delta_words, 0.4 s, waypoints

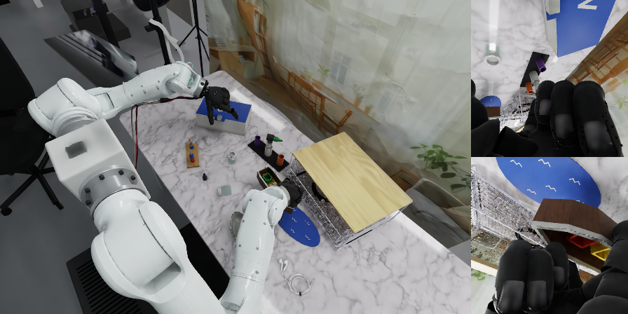R 176 835 440, -16 93 33, -88 1 -48, 56, tips -15 -104 198, 10 -167 200, 11 -119 114, 15 -111 103, 21 -115 96. L -53 765 795, 6 100 -7, 98 -5 17, 82, tips -68 102 202, -57 205 199, -11 118 119, -7 114 105, 2 117 92. Camera 964, 0 80 60, 100 0 0

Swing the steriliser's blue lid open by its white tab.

R right 52 down 54 near 59 cw 3 tipleft 1 close 44t500500500i500500500r500500500 L left 17 down 42 away 62 tipaway 9 cw 12 tipleft 2 open 1t500500500i501500500l500500500
